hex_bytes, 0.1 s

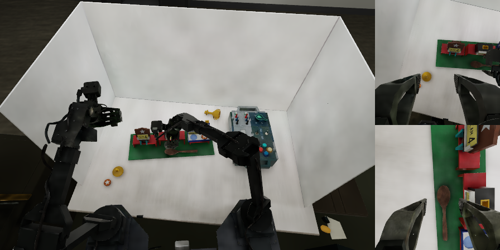R -96 912 533, -36 93 2, -1 -2 100, 53. L -295 626 448, -8 89 45, 99 1 15, 50. Camera 1059, 0 82 57, 100 -1 0

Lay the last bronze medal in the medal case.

8A47BC8417F582C80F2E58008008008008008003DC
